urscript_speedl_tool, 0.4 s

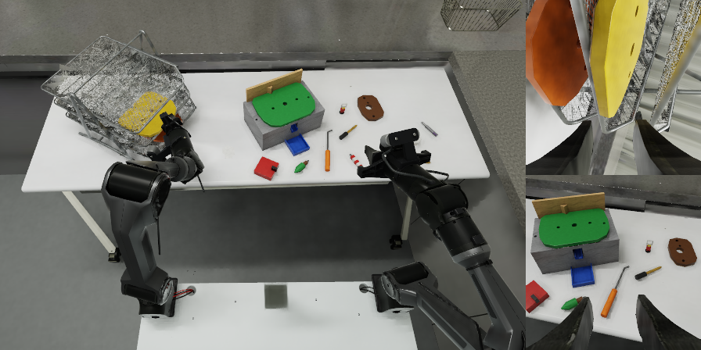R 265 610 408, -22 48 85, 97 -1 26, 32. L -257 761 600, -36 27 89, -31 -94 16, 32. Camera 895, 1 87 49, 100 -1 0

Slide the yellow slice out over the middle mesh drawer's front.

speedl(in_tool([0.000, 0.000, 0.000, 0.00, 0.00, 0.00]), a=5) # right
rq_move(172) # right
speedl(in_tool([0.001, 0.000, 0.000, 0.00, 0.00, 0.00]), a=5) # left
rq_move(169) # left
